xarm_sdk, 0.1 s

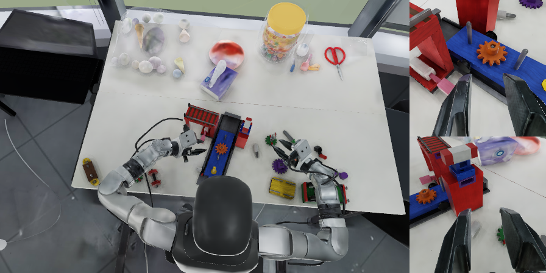R 316 -194 132, 66 67 -32, 71 -70 -1, 26. L 306 62 77, 33 -81 -49, -93 -38 -1, 28. Camera -41 37 993, 39 2 -92, 9 -100 2
right.set_servo_cartesian([315.7, -193.7, 132.3, -179.0, -71.2, 44.4])
right.set_gripper_position(262)
left.set_servo_cartesian([306.1, 62.0, 76.9, -179.1, -60.8, -68.7])
left.set_gripper_position(274)

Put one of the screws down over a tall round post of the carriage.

right.set_servo_cartesian([328.8, -214.4, 103.2, -180.1, -72.9, 42.5])
right.set_gripper_position(260)
left.set_servo_cartesian([303.2, 85.8, 100.6, -179.1, -63.5, -64.2])
left.set_gripper_position(284)
